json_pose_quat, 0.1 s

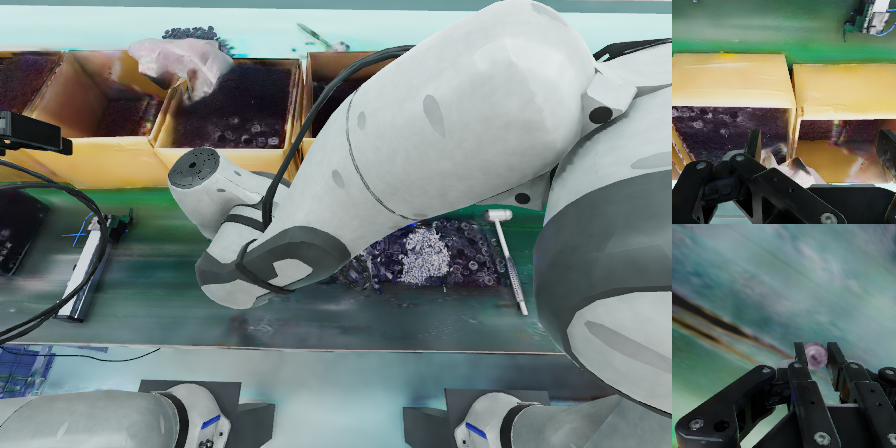R 308 197 57, 0 0 -100, -51 86 0, 21. L 346 427 380, 46 0 -89, -2 100 -1, 88. Camera 67 13 713, 46 1 -89, 3 -100 0
{"right": {"position": [0.308, 0.197, 0.057], "rotation": [0.000, 0.263, -0.965, 0.000], "gripper": 0.021}, "left": {"position": [0.346, 0.427, 0.380], "rotation": [0.235, -0.012, 0.972, -0.001], "gripper": 0.088}}

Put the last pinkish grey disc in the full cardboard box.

{"right": {"position": [0.311, 0.197, 0.059], "rotation": [-0.003, 0.261, -0.965, 0.000], "gripper": 0.000}}
